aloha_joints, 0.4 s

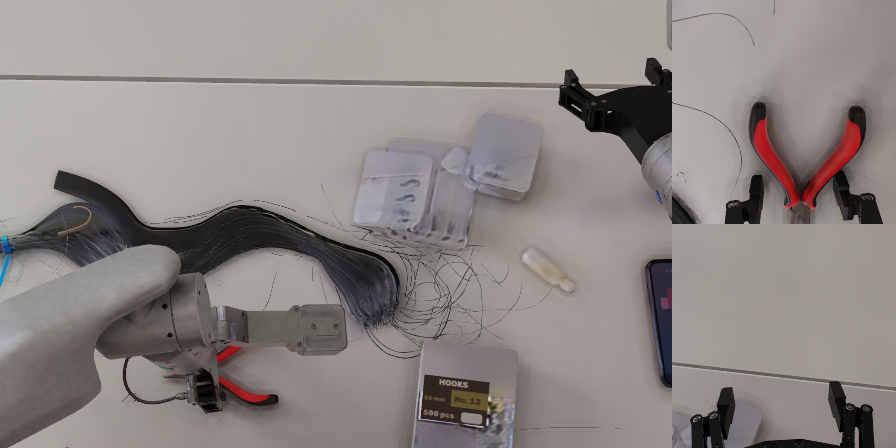R joints 13 14 -5 -105 19 62 -1, 565 -205 191, 80 16 -59, 18 -98 -2, 71. L joints -54 49 88 -104 -12 58 -46, 322 176 16, 0 -7 -100, -99 -14 0, 55. Camera 170 48 1036, 29 0 -96, 1 -100 0
[-0.951, 0.854, 1.537, -1.823, -0.206, 1.011, -0.801, 0.78, 0.229, 0.241, -0.090, -1.828, 0.337, 1.078, -0.017, 1.00]

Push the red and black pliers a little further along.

[-0.988, 0.876, 1.535, -1.864, -0.208, 1.033, -0.836, 0.80, 0.229, 0.241, -0.090, -1.828, 0.337, 1.078, -0.017, 1.00]
